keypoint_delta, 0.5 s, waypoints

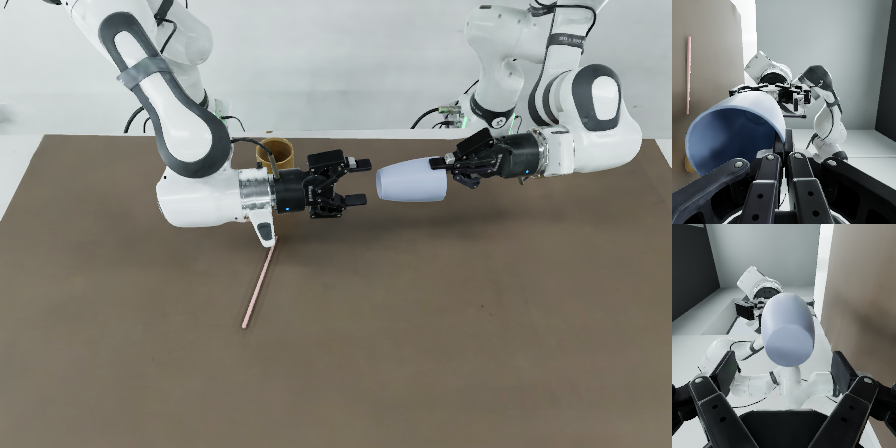R 70 628 544, 99 1 17, -1 100 1, 88. L 183 597 558, -99 2 -14, -2 -100 0, 4. Camera 876, 2 81 59, 100 -2 0

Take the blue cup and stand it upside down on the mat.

R555508510500496493504496491 L500500500500504500500495500
